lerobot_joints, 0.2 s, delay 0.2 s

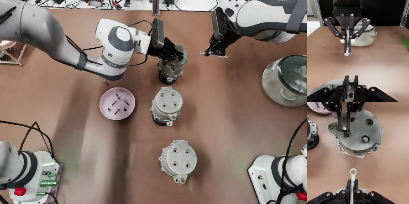R joints 31 1 -6 -129 29 138 -87, 486 -225 224, 3 37 -93, 100 1 3, 7. L joints 9 56 -71 -109 -46 177 107, 465 -100 224, 0 -91 -42, -100 -1 1, 13. Camera -2 20 838, 37 -1 -93, 2 -100 2
{"right_j1.pos": 31.2, "right_j2.pos": 0.8, "right_j3.pos": -5.7, "right_j4.pos": -129.3, "right_j5.pos": 29.1, "right_j6.pos": 138.0, "right_j7.pos": -87.2, "right_grip.pos": 8, "left_j1.pos": 8.7, "left_j2.pos": 56.0, "left_j3.pos": -71.3, "left_j4.pos": -109.1, "left_j5.pos": -45.9, "left_j6.pos": 177.1, "left_j7.pos": 106.8, "left_grip.pos": 15}

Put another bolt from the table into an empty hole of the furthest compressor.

{"right_j1.pos": 31.2, "right_j2.pos": 0.8, "right_j3.pos": -5.7, "right_j4.pos": -129.3, "right_j5.pos": 29.1, "right_j6.pos": 138.0, "right_j7.pos": -87.2, "right_grip.pos": 0, "left_j1.pos": 8.7, "left_j2.pos": 57.7, "left_j3.pos": -71.4, "left_j4.pos": -109.1, "left_j5.pos": -45.3, "left_j6.pos": 178.5, "left_j7.pos": 108.2, "left_grip.pos": 0}
